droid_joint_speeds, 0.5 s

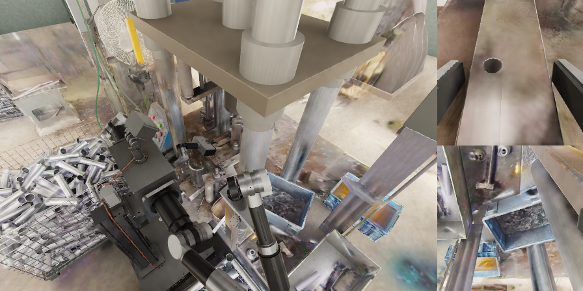R joints 59 22 16 -110 134 131 -118, 179 -488 547, 29 1 -96, -1 100 1, 82. L joints 60 104 132 110 -152 93 -31, 494 96 215, 87 -3 -50, -3 -100 0, 51. Camera -87 -676 1238, 42 54 -73, 79 -61 0

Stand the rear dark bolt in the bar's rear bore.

[0.00, 0.00, 0.00, 0.00, 0.00, 0.00, 0.00, 0.00, -0.08, 0.02, 0.06, 0.04, 0.13, 0.00, -0.02, 0.37]
